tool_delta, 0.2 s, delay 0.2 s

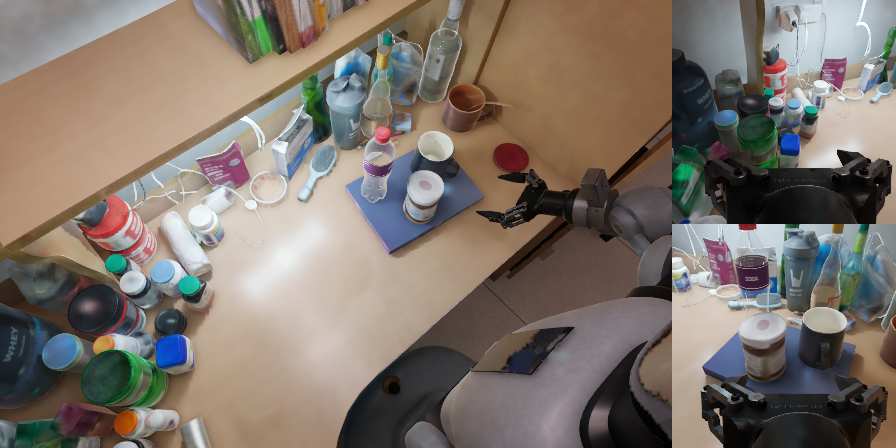R 331 838 449, -67 59 46, 57 0 82, 102. L -282 680 -72, -25 57 78, 95 -1 31, 102. Camera 995, 0 91 41, 100 0 0

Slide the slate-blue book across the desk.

R496508502501499500448 L493523526498503503448
